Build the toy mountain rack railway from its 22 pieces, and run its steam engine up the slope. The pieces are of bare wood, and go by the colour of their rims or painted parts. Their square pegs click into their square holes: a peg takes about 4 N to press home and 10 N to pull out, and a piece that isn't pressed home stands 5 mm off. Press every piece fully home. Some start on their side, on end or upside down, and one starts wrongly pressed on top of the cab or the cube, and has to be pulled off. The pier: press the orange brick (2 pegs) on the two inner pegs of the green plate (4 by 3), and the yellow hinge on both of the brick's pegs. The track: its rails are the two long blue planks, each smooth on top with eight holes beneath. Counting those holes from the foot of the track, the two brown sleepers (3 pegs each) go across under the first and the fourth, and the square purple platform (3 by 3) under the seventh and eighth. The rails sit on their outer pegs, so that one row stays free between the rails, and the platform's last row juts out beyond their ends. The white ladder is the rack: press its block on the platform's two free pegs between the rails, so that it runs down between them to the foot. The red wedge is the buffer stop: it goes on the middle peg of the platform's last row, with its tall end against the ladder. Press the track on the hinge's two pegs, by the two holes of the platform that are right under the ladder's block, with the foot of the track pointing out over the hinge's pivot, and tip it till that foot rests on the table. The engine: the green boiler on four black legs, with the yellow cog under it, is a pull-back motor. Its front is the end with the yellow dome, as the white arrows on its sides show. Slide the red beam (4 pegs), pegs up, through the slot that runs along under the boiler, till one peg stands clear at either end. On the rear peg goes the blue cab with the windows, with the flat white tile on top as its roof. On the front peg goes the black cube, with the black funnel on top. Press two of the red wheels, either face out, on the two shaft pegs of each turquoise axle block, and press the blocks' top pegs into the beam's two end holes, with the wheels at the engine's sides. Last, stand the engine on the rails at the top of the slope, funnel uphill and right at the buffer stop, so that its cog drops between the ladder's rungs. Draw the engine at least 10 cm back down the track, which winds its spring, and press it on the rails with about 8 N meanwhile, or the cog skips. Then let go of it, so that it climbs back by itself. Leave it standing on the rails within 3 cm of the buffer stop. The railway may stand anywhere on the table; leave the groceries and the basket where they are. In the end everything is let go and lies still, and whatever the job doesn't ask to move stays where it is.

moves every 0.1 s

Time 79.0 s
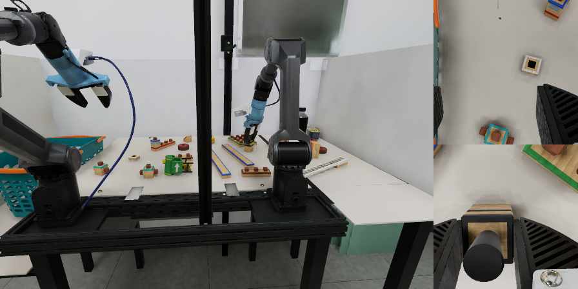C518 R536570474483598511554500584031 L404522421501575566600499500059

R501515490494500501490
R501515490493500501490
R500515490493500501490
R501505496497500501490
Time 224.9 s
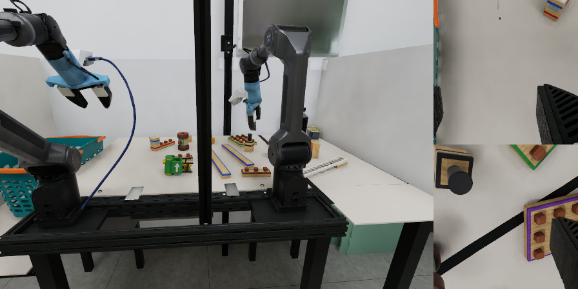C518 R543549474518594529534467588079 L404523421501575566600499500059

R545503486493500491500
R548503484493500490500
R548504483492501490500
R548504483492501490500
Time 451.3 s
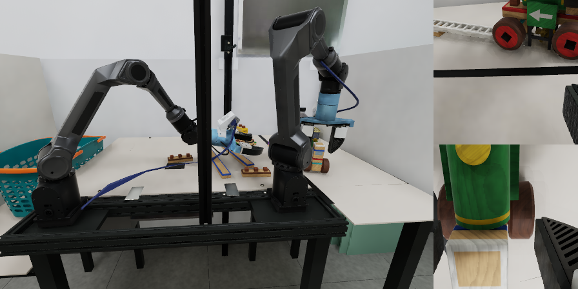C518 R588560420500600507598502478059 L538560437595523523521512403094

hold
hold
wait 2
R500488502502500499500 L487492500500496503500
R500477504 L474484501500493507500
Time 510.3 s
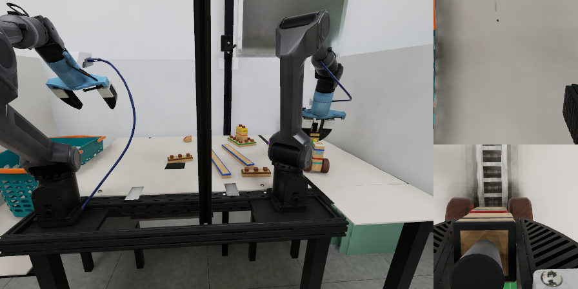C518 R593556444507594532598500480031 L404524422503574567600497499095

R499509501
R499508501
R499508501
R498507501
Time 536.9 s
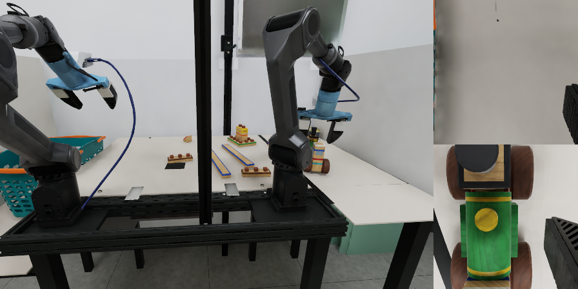C518 R589555430505595531598502480071 L404524422503574567600497499095

R498517502
R501512503
R503511504
R503510503
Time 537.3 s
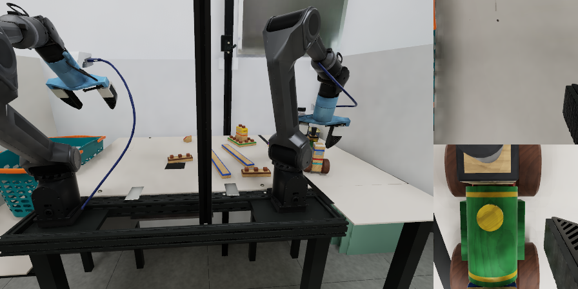C518 R588559430505595532598502480071 L404524422503574567600497499095

R503511503
R503511503
R503511503
R503511503
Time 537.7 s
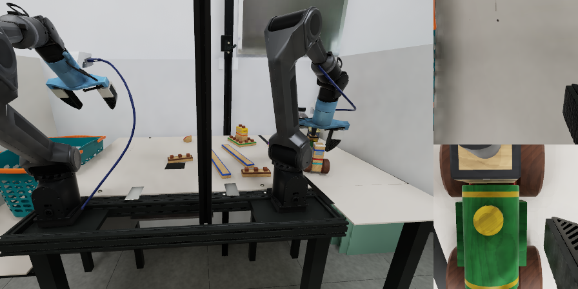C518 R588562430505595532598502480071 L404524422503574567600497499095

R503509503
R503506503
R503503503
R503502503
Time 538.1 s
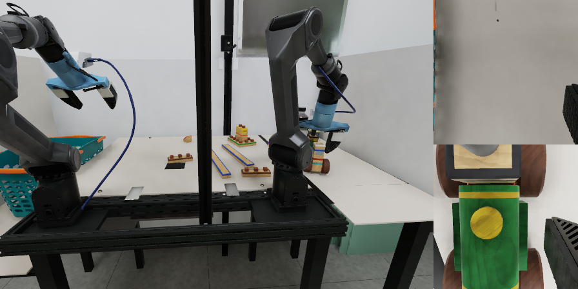C518 R589563430505595532598501480071 L404524422503574567600497499095

R502502502
R502502502
R502501501
hold
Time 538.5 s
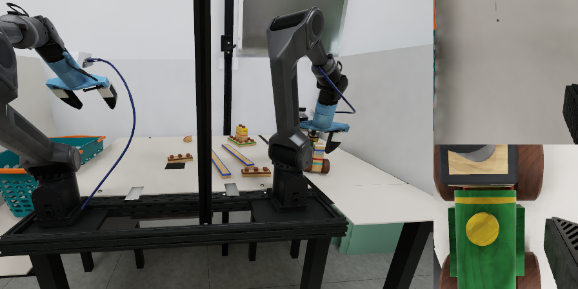C518 R589564431506595532598501480071 L404524422503574567600497499095

hold
hold
R500500500500500500460
R500500500500500500460
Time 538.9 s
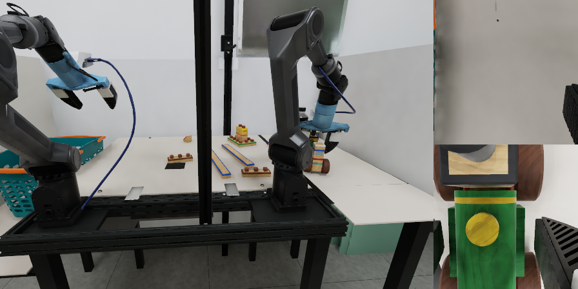C518 R589564431506595532598501480051 L404524422503574567600497499095

R500500500500500500460
R500500500500500500460
R500500500500500500460
R500500500500500500460
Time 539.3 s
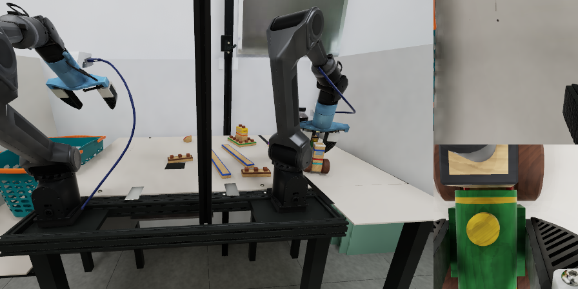C518 R589564431506595532598501480045 L404524422503574567600497499095

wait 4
R507487502501501498490
R514474504503502495490
R527472509503503495490
R538473513503504495490
R541478514503505496490
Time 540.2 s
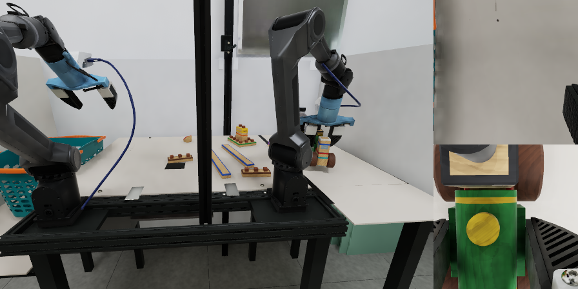C518 R596559434509594534598499479045 L404524422503574567600497499095

R542487513501504498490
R540494511499504500490
R537496510499503500490
R529495508
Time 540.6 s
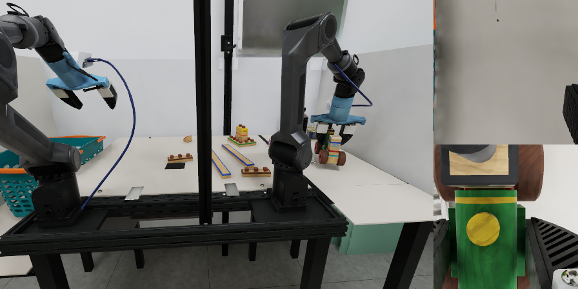C518 R607559438508594532597500475045 L404524422503574567600497499095

R521499505499502500490
R516502503
R513503502499501500490
R513501502
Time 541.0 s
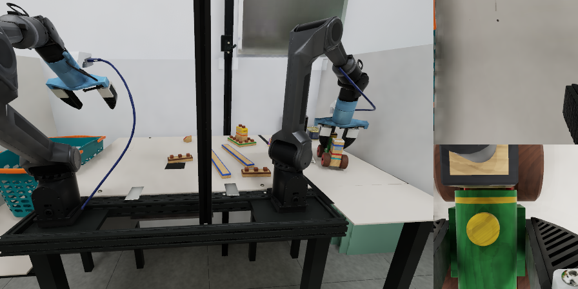C518 R610563438506595530596503474045 L404524422503574567600497499095

R514498503500501499490
R514497503
R514498502
R511497501
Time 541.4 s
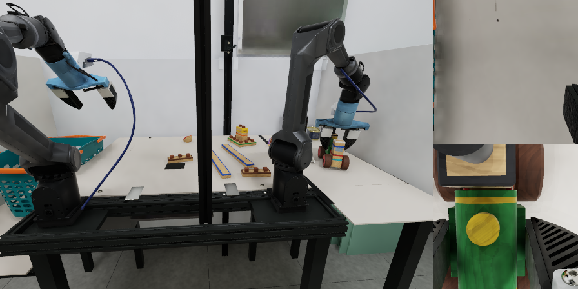C518 R612564440505595529597503474045 L404524422503574567600497499095

R510499500
R510501499
R510501499
R510501499
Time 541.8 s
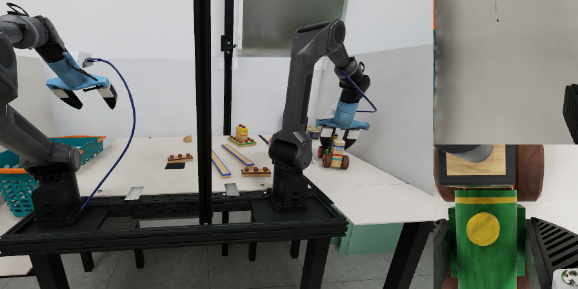C518 R612564440505595530597503474045 L404524422503574567600497499095

R510501498
R509501498
R509501497
R509501497
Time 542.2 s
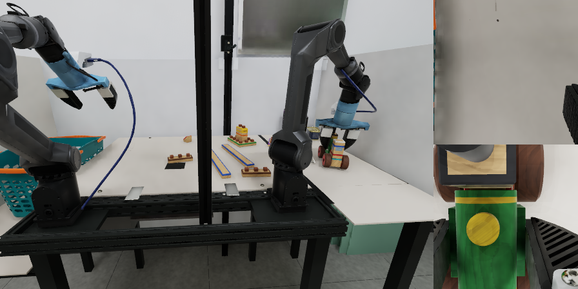C518 R612564440505595531596503474045 L404524422503574567600497499095

R508501497
R507501497
R506501498
R505501498
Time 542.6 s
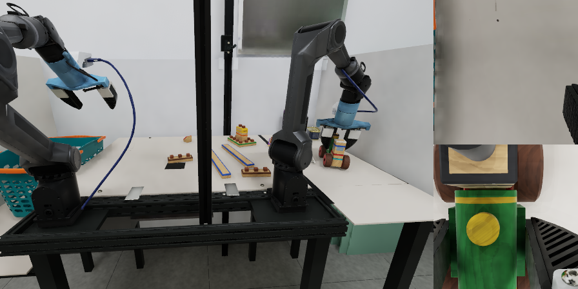C518 R613564440506595531596503473045 L404524422503574567600497499095

R504501498
R503501498
R502501498
R502501498
R502501498
R501501498
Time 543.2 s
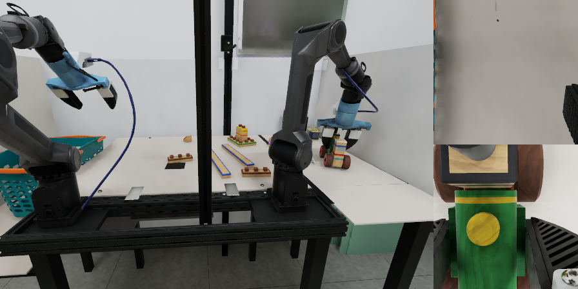C518 R614564440507595531596502472045 L404524422503574567600497499095

R501501498
hold
hold
R500500499499500500529
R500500499499500500529
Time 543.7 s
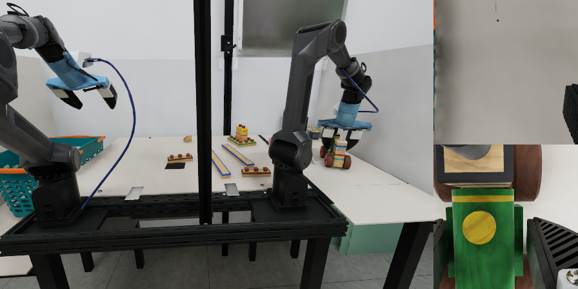C518 R614565440507595531596502473048 L404524422503574567600497499095

R500500499499500501524
R494496504501500502506
R492494506
R492495505
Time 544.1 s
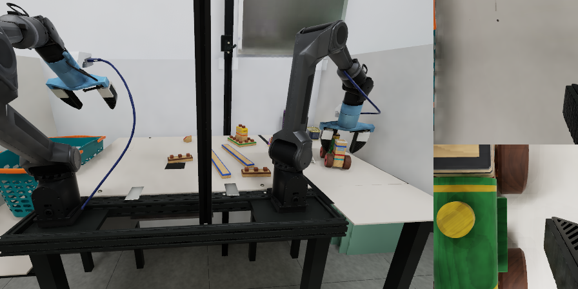C518 R616566438509596528596500473071 L404524422503574567600497499095

R493495505
R495496504
R497496503
R499498502
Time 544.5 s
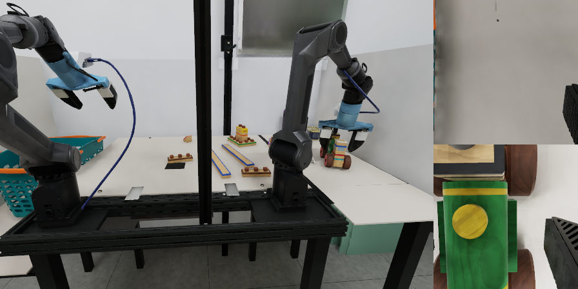C518 R615565439507595529596501473071 L404524422503574567600497499095

hold
hold
hold
R500489500500500500524
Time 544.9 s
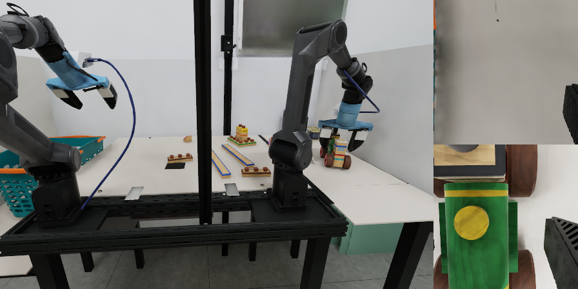C518 R615565439507595530596502472077 L404524422503574567600497499095

R500478500500500500524
R503478514501497498513
R506483527501493497500
R507491528501493497500
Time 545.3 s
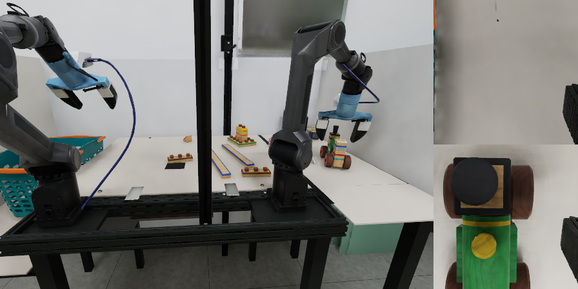C518 R616557446508594533597500476094 L404524422503574567600497499095

R505499531500493498500
R504504534499493499500
R503506537499493499500
R500506538499496499500
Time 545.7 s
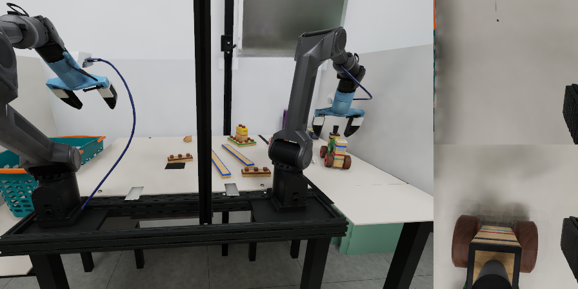C518 R617556457507594535599499483094 L404524422503574567600497499095

R497506539
R495506539
R492506538499501500500
R489507537
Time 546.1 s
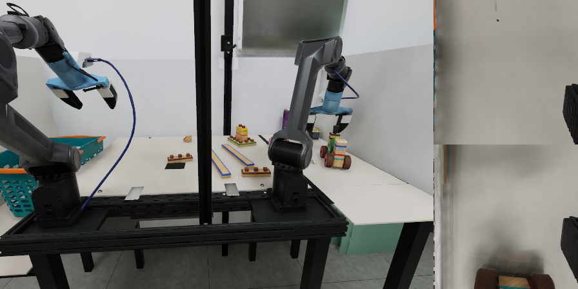C518 R614557472507593535599499484094 L404524422503574567600497499095

R487507535
R483507534499501500500
R479508532
R478508531
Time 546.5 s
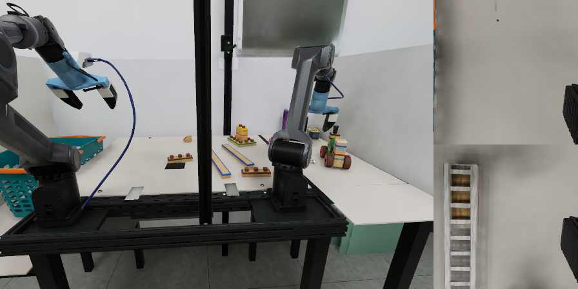C518 R608558483507593535599499483094 L404524422503574567600497499095

R475508528499501500500
R472508526499502501500
R471509524
R468509520498503501500
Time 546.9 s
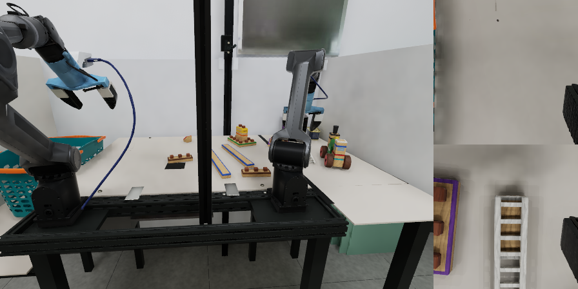C518 R597559494506593535598501482094 L404524422503574567600497499095

R467509515498504501500
R469509512497504501500
R479508508498503500500
R483509504497503500500
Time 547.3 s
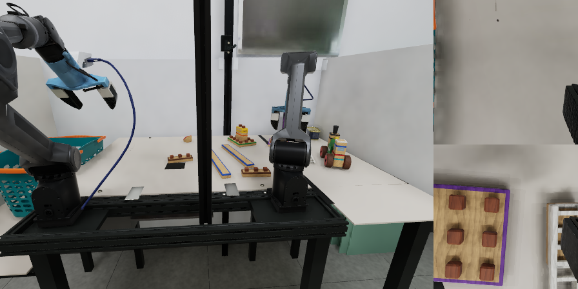C518 R585561498505594533598502479094 L404524422503574567600497499095

R486510501497504499500
R488510500497505499500
R490510499497504499500
R491510499497503500500
